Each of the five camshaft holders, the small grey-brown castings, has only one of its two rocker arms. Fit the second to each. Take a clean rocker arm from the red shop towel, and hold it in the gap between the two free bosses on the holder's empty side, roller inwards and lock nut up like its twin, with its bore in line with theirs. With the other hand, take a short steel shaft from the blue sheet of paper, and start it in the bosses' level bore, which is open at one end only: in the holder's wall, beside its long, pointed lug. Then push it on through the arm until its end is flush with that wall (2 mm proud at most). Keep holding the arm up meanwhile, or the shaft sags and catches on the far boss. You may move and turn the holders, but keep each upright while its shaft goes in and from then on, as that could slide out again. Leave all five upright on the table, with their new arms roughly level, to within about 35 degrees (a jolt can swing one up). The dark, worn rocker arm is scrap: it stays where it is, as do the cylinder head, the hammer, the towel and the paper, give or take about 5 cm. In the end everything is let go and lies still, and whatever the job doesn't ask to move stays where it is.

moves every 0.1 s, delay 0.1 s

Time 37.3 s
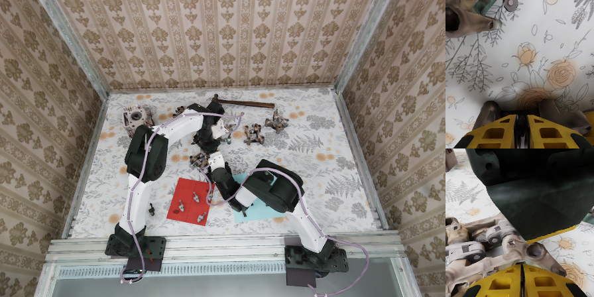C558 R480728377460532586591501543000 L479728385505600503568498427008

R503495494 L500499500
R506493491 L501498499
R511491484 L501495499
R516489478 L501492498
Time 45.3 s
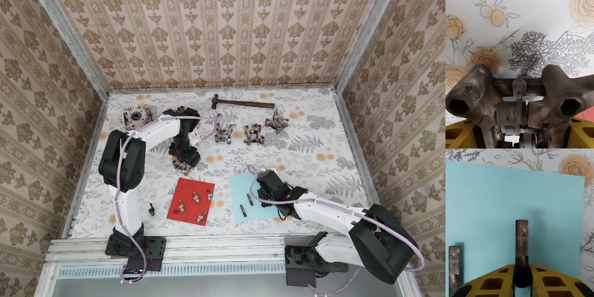C558 R533727342484585551595500530009 L453725370498600494587499450053

R488495490503480503492 L470481491508480497490
R489497489504479503492 L468481490508480497490
R488496490504479504492 L467482489508480497490
R486493493505480505492 L469484489508481497490
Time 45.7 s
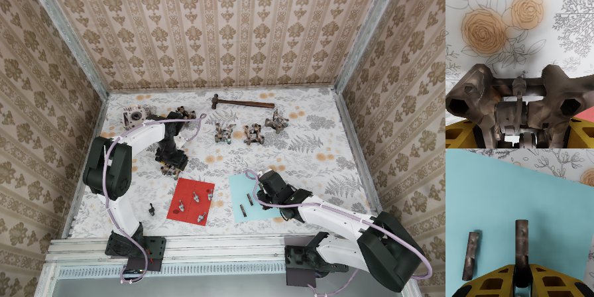C558 R531726339476584548589499546009 L441724365499600494595499467053

R484491496507480506492 L468484489507480498490
R484491495507479507492 L467486489508480498490
R485492496507480507492 L468487490507481499490
R487491498506484507492 L467487488507481499490
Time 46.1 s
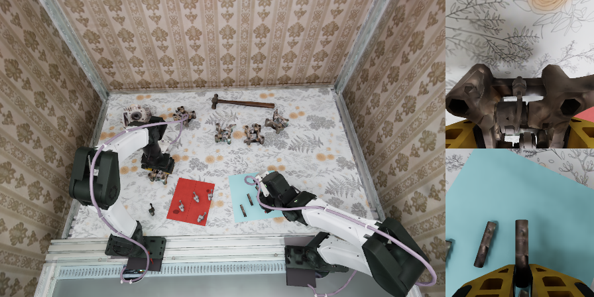C558 R529725337467583545580499560009 L429724359500600495599500486053

R488492499506487506492 L466487488507481499490
R489492499505490506492 L468488488507482499490
R491493500505493506492 L467489487507482499490
R492493500504495506492 L466490487507482500490
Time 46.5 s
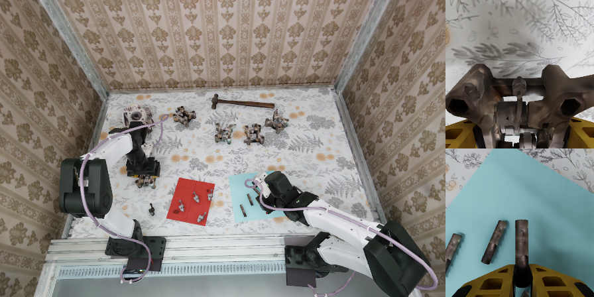C558 R528725337463582543575499566009 L418723354501600496600500505053

R493494501504496506492 L473490490506485500490
R493494501504496506492 L472490490506485501490
R494494502504497505492 L470490490506485501490
R495495502503498504492 L467492487506484501490
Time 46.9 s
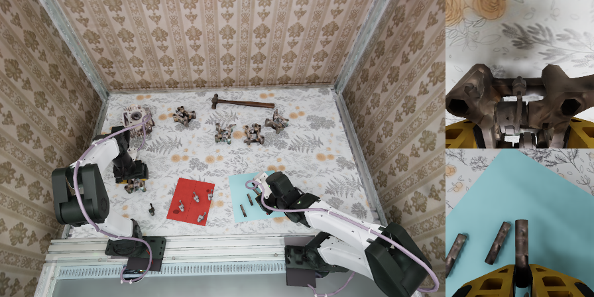C558 R527724337459580544573500568009 L407724349501600496597500522053

R496496502 L468493488506485501490
R499499501 L481493494506491501490
L485497498507494502490
L487500500507495502490
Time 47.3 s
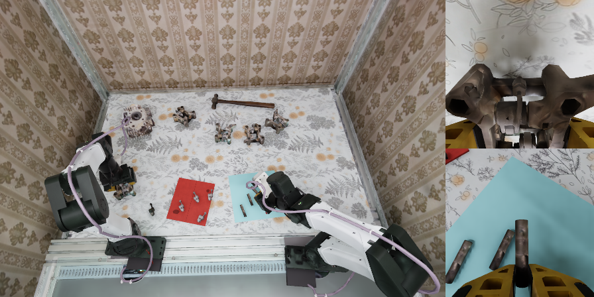C558 R526723337456578545572500569009 L399724345502600496593500537053

L488501500507496502490
L491502502507497502490
L496503505506499502490
L498503506506500502490
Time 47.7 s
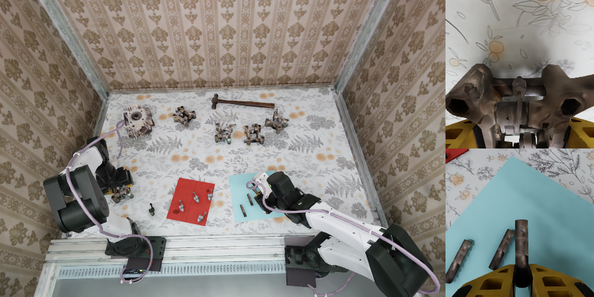C558 R526723337456578545572500569009 L396727343501600498591500541053

L499503505505500502490
L500504503504501501490
L501503502503501501490
L502503501
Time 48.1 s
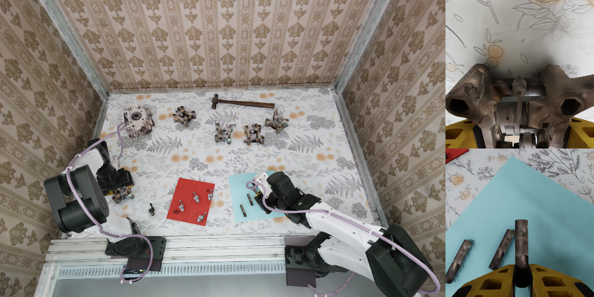C558 R526723337456578545572500569009 L396729343501600499592500540053

L503504501502501501490
L503502501
L502501502
L502501502
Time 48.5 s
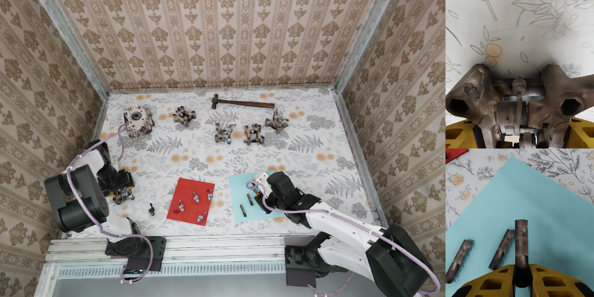C558 R526723337456578545572500569009 L396730343501600499592500540053

L502500502
L502501502
L502501502
L502501502
L503501500
L502500501
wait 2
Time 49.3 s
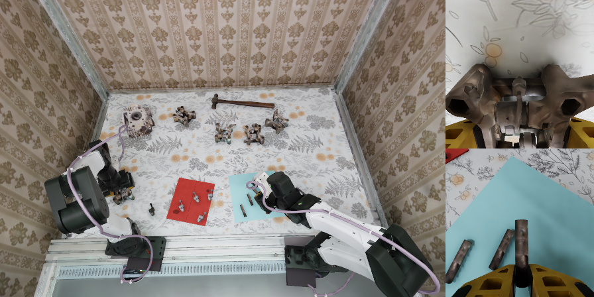C558 R526723337456578545572500569009 L396730343500600500592500540053

hold
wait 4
L502500500500500499521
L502500500500500499521
L502500500500500499519
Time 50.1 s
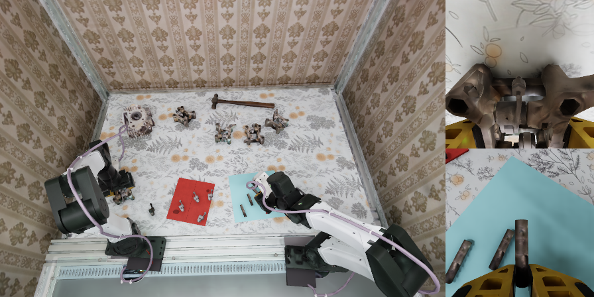C558 R526723337456578545572500569009 L396730343500600500592500539072

hold
L499498500
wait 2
L500497500
L500495499
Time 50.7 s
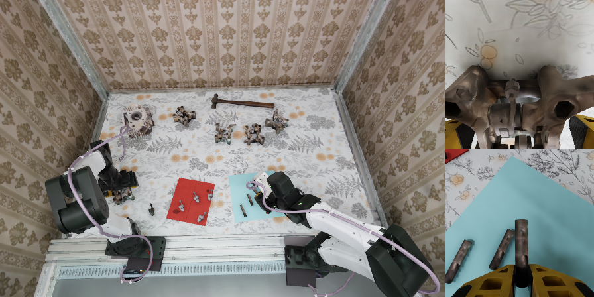C558 R526723337456578545572500569009 L397730343500600500592500539073

L500490498499500499500
L500486498
L500477497498500499500
L501471496
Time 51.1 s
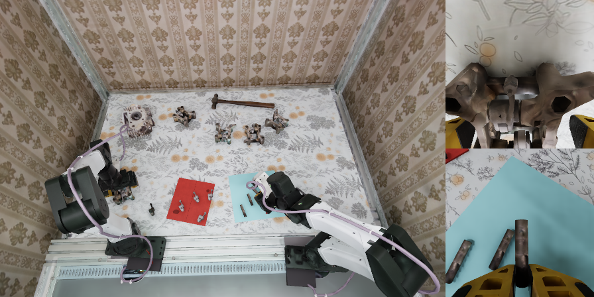C558 R526723337456578545572500569009 L397729343501600499592499539073

L501456499499503501500
L502444502500506501500
L515454525501525505500
L528471545501543508500
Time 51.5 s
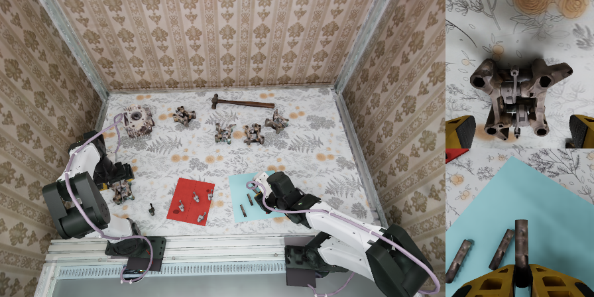C558 R526723337456578545572500569009 L397714349499600504594499535073

L539491557499557511500
L535503561498561513500
L530505565501562515500
L528502572504564515500
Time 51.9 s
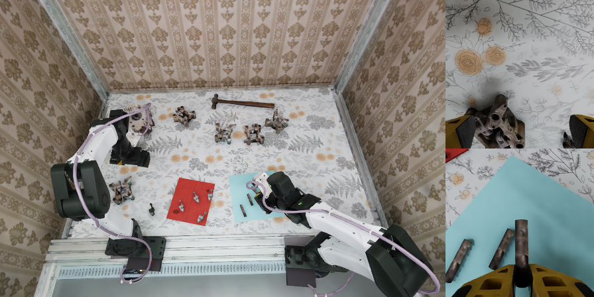C558 R526723337457578545572500569009 L412714366496600503597504475073

L529501577507565515500
L531501578507566515500
L532503577506566515500
L533503577506567515500
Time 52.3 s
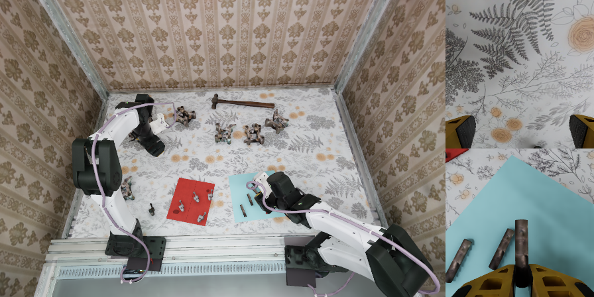C558 R526723337457578545572500569009 L424715389493599513562514423073

L534504576506567515500
L534504574505567515500
L533504568505562514500
L531506561504558514500
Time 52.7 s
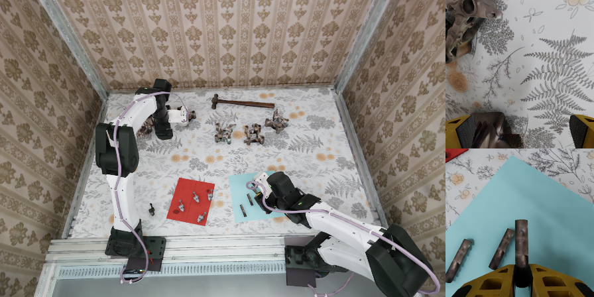C558 R526723337457578545572500569009 L436716415495597525503525403073

L525507546502549512500
L521508536500541511500
L516509522498530508500
L512509513497521506500
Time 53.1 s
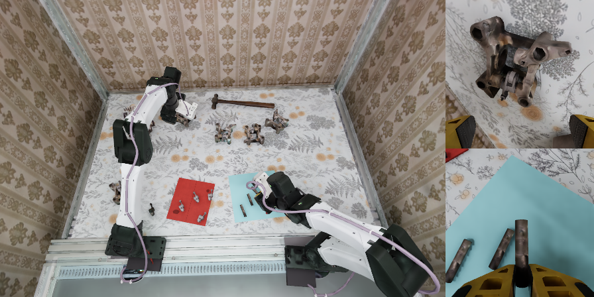C558 R526723337457578545572500569009 L443716432497594533461530413073

L508509502496514504500
L506509497496509503500
L504510494496506502500
L505509496497504501500
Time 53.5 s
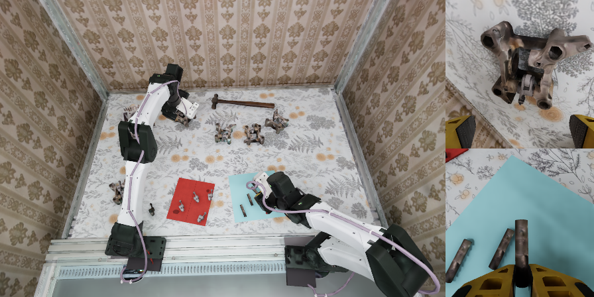C558 R526723337457578545572500569009 L444716433498595532454528416073

L505509497497503501500
L505509497497503501500
L504508497498503501500
L502506498
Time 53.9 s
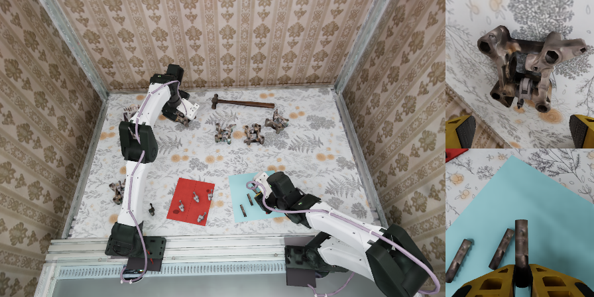C558 R526723337457578545572500569009 L445717432498595531452526416073

L500504499
L499503499
L499503499
hold
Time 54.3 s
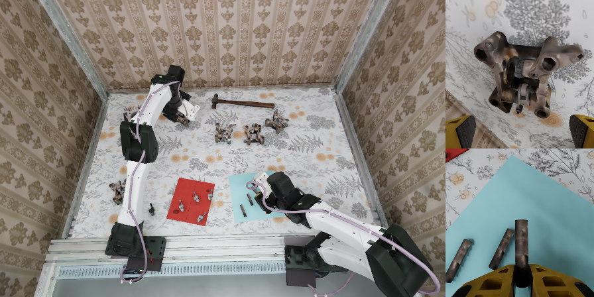C558 R526723337457578545572500569009 L445718431498595530451525417073

hold
hold
L500498501
L500497501
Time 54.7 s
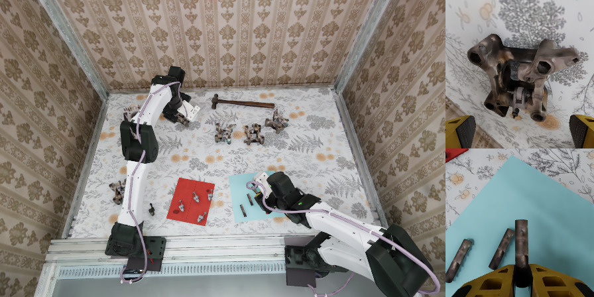C558 R526723337457578545572500569009 L445719431498596529451524416073

L500497502
L499497502
L501501503
L503506504
L506514507
L509522509500501500500
L509528510
L508528510
L505519510
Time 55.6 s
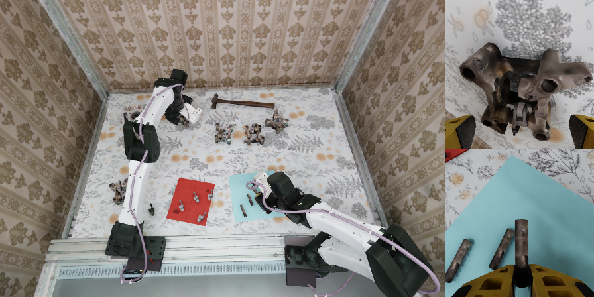C558 R526723337457578545572500569009 L446727432497597526450521416073

L504510512504500499500
L504506512504500499500
L503508511503500499500
L502509507
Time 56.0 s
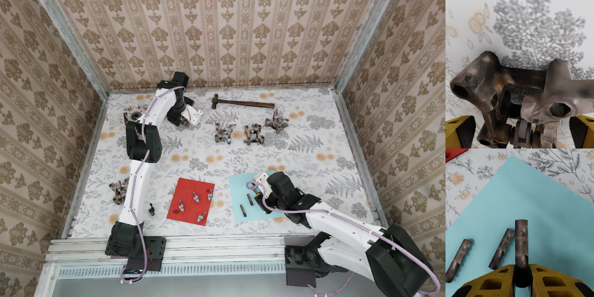C558 R526723337457578545572500569009 L447728433498596528450523417073

L502506506
L502502507
L502501507
L502501506
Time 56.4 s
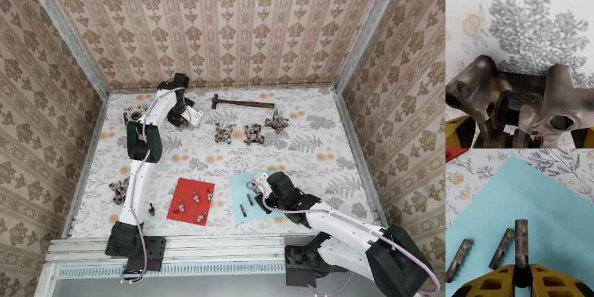C558 R526723337457578545572500569009 L447730434498596528450523417073

L502502505
L501501503
L501501502
hold
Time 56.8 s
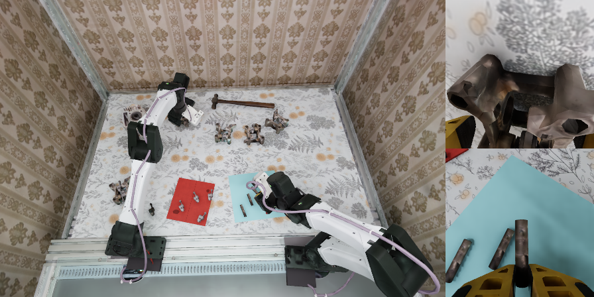C558 R526723337457578545572500569009 L447730435498596529450524417073

hold
hold
L500499500500500500460
L500499500500500500460
L500499500500500500460
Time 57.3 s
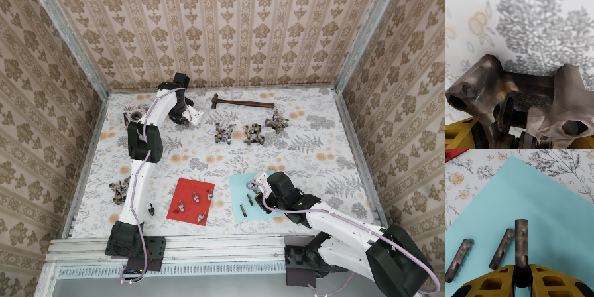C558 R526723337457578545572500569009 L447730435498596529450524417054

L500499501501500500460
L500499501501500500460
L500500501501500500460
L500498501
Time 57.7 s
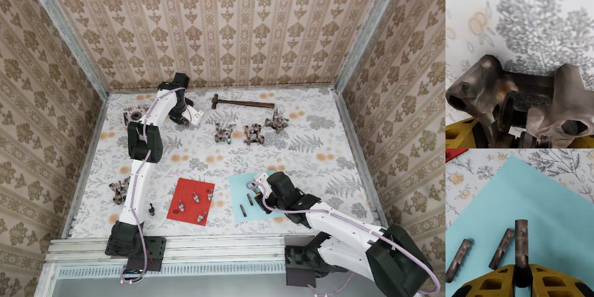C558 R526723337457578545572500569009 L447730435498596529450524417054

L500496501
L502489503504500500490
L503483505506499500490
L506469502509494499490
L509456498512490498490
L520456472511475498490
L531456447509462498490
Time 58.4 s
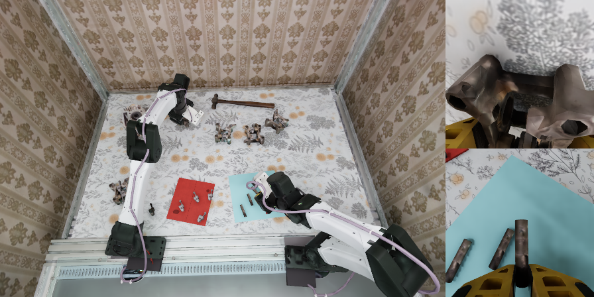C558 R526723337457578545572500569009 L448730433495595531456526414054

L539457428507453499490
L541461420506448499490
L529463422506445500490
L516465422505442502490
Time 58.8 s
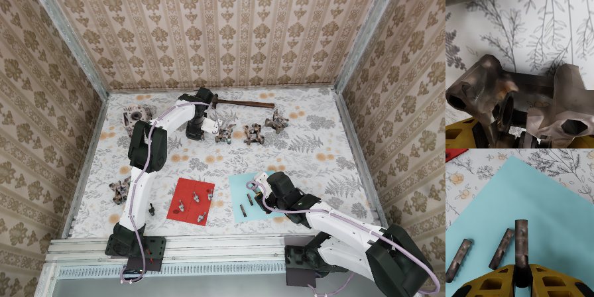C558 R526723337457578545572500569009 L469728407487596525490523403054

L507466425505444504490
L503467428504446506490
L502467433504451507490
L504468436504456506490
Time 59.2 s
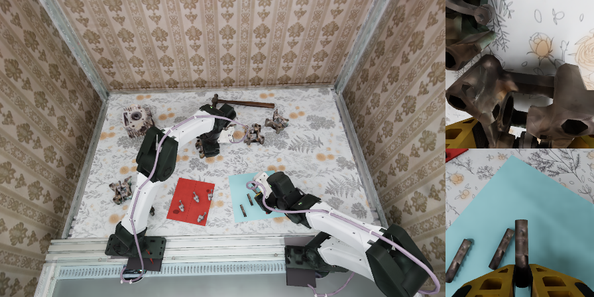C558 R526723337457578545572500569009 L478727385476596513535522409054

L502472446504463506490
L501477454504467505490
L496487468504476504490
L491496479503483504490
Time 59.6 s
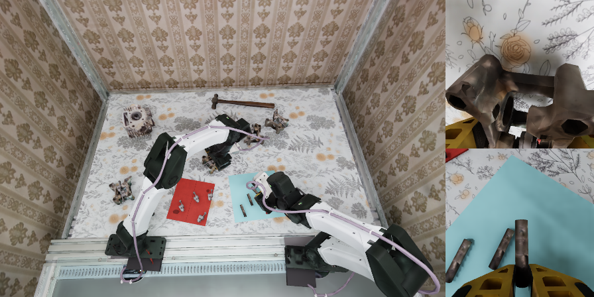C558 R526723337457578545572500569009 L484727372471595508559524423054

L486502487501489504490
L487504494501493503490
L490502499502495501490
L492502501502496501490
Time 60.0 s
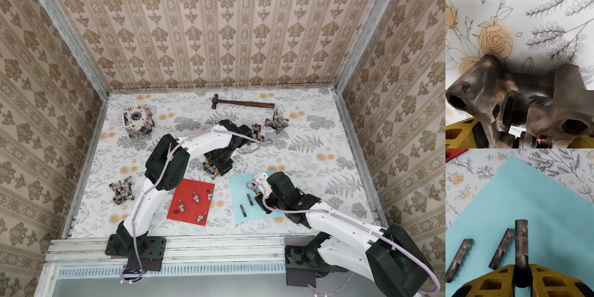C558 R526723337457578545572500569009 L484730369471595506564524427054

L490499500502497502490
L490499500501497502490
L490499500501497502490
L490499500501497502490
L490499500501497502490
L490499500501497502490
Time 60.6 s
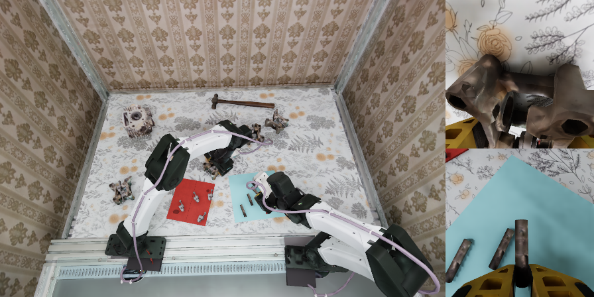C558 R526723337457578545572500569009 L484730369471596506565524428054

L490499500501497502490
L490498500501498502490
L491498500500498503490
L491498500500498503490
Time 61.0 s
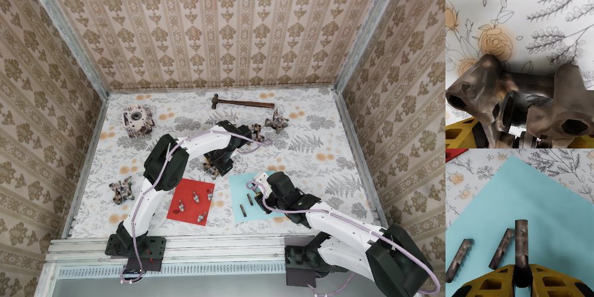C558 R526723337457578545572500569009 L484730369472596507566524429054

L492499500500499503490
L492499500500499503490
L492499500500499503490
L492499500500499503490
L492499500500499503490
L492499500500499503490
L492499500500500503490
L492499500500500503490
L492499500500500503490
L492499500500500503490
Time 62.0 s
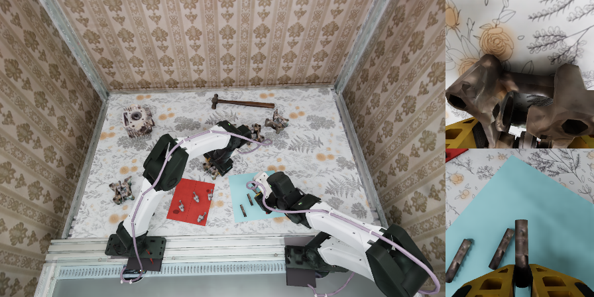C558 R526723337457578545572500569009 L484730369473596507567524429054

L492499500499500503520
L492499500499500504520
L492499500499500504518
L499497498
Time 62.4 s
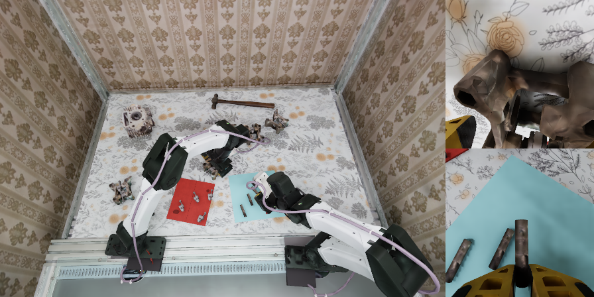C558 R526723337457578545572500569009 L482731370471596506568525431073

L500497498500503502500
L500497498500503502500
L500497498500502502500
L500496497499502502500
L500494497499502502500
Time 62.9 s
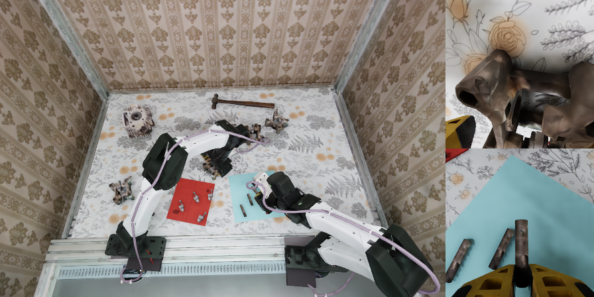C558 R526723337457578545572500569009 L482730370470595507568526431073

L502490496
L505487495
L509480495
L514474496500500498500
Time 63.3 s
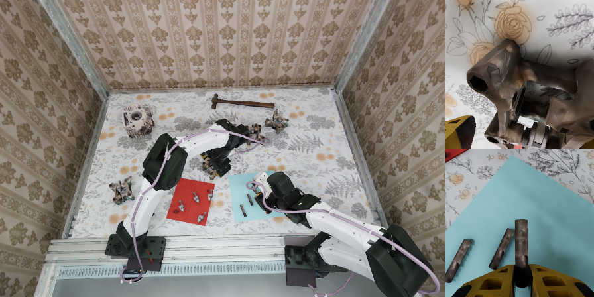C558 R526723337457578545572500569009 L480728369467594506566528430073

R494499506 L514461494504493492500
R489498512501500501492 L514452491509486486500
R478498525501499501492 L496468473511464481500
R465491540503498503492 L481479457512446476500
